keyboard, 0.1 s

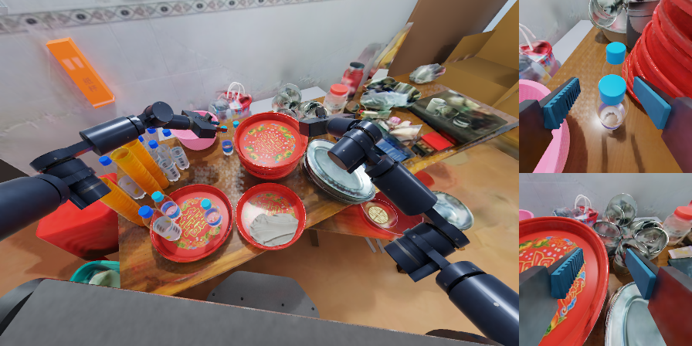R 196 430 589, -21 50 84, 97 -2 26, 45. L -185 535 691, 62 54 57, 66 2 -75, 57. Base. Head 7 53. Camera 715, 0 79 61, 100 0 0

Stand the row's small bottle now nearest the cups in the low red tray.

R> x1 L> d2 f2 x1
